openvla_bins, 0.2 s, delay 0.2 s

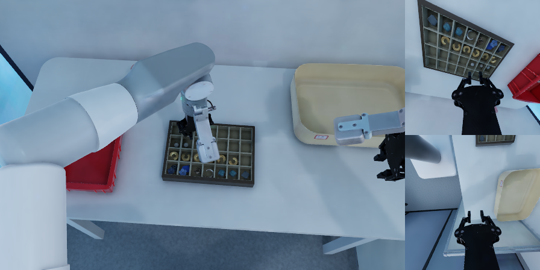R 353 59 634, 0 45 89, 7 -89 45, 30. L -18 -5 867, 0 45 89, -96 26 -14, 21. Camera 862, 0 -45 -89

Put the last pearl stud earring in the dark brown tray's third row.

128 128 128 128 128 128 108 93 114 132 131 110 91 79
